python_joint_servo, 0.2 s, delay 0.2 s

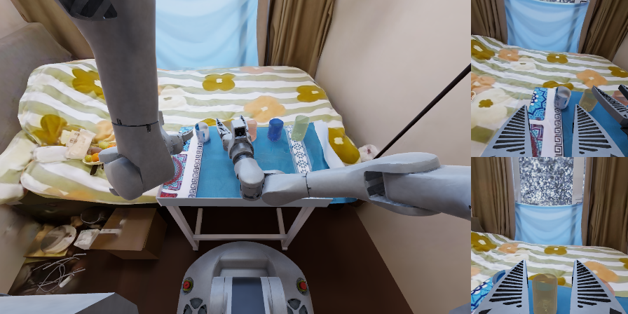R joints 0 -24 -103 -87 57 25 -62, 660 59 138, 97 21 -12, 22 -98 0, 87. L joints -68 -12 173 -142 112 -75 -55, 541 237 171, 84 1 -54, 7 -99 9, 86. Base. Head 0 51. Camera 47 25 631, 64 1 -76, 1 -100 -1
right.servo_j([-0.003, -0.426, -1.804, -1.523, 0.992, 0.430, -1.086])
right.gripper.move(0.087)
left.servo_j([-1.192, -0.209, 3.023, -2.484, 1.959, -1.317, -0.952])
left.gripper.move(0.086)
base.move(0.000, 0.000, 0.000)
head.move(0.000, 0.887)

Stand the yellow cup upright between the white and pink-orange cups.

right.servo_j([0.001, -0.539, -1.744, -1.698, 0.970, 0.337, -1.106])
left.gripper.move(0.087)
head.move(0.000, 0.885)
